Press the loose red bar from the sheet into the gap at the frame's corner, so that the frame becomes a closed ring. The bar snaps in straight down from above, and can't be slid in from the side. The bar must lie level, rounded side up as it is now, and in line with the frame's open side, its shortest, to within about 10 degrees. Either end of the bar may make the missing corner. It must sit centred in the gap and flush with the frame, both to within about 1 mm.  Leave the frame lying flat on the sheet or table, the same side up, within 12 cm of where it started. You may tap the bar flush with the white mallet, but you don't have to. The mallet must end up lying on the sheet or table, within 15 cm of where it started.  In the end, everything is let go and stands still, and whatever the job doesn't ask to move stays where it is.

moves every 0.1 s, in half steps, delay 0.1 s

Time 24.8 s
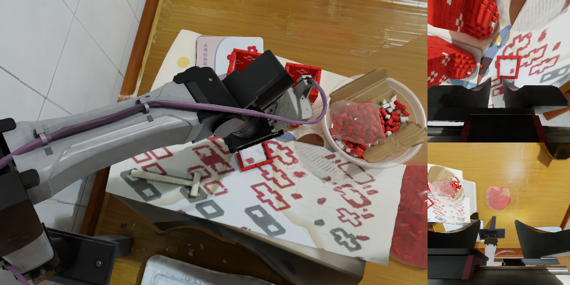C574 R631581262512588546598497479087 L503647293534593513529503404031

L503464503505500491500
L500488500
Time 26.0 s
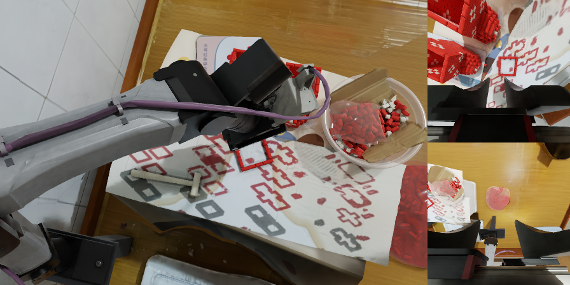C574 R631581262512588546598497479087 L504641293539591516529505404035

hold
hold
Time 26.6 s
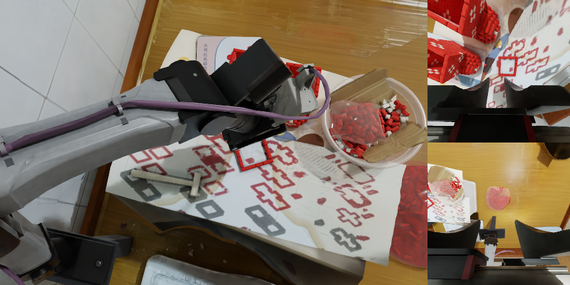C574 R631581262512588546598497479087 L504641293539591516529505404035

hold
hold
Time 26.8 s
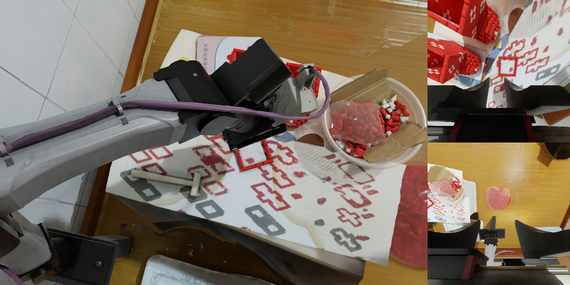C574 R631581262512588546598497479087 L504641293539591516529505404035

hold
hold
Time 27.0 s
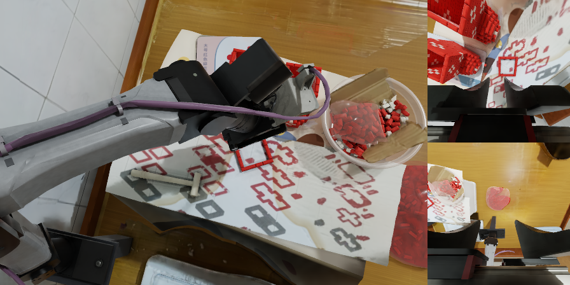C574 R631581262512588546598497479087 L504641293539591516529505404035

done
